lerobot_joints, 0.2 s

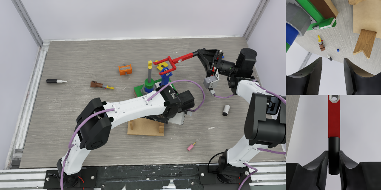R joints -10 94 52 30 -75 -105, 432 -225 240, 42 91 -5, -3 7 100, 18. L joints -66 122 105 -74 -30 39, 251 -2 123, 45 20 -87, -88 29 -38, 36. Camera -182 16 959, 51 -1 -86, -3 -100 -1
{"right_j1.pos": -10.1, "right_j2.pos": 94.2, "right_j3.pos": 51.9, "right_j4.pos": 30.2, "right_j5.pos": -74.9, "right_j6.pos": -105.0, "right_grip.pos": 20, "left_j1.pos": -66.1, "left_j2.pos": 121.6, "left_j3.pos": 105.4, "left_j4.pos": -73.7, "left_j5.pos": -29.7, "left_j6.pos": 38.5, "left_grip.pos": 41}

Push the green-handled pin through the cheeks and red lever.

{"right_j1.pos": -10.1, "right_j2.pos": 94.2, "right_j3.pos": 51.9, "right_j4.pos": 30.2, "right_j5.pos": -74.9, "right_j6.pos": -105.0, "right_grip.pos": 5, "left_j1.pos": -66.6, "left_j2.pos": 116.9, "left_j3.pos": 100.6, "left_j4.pos": -67.7, "left_j5.pos": -33.3, "left_j6.pos": 24.7, "left_grip.pos": 41}
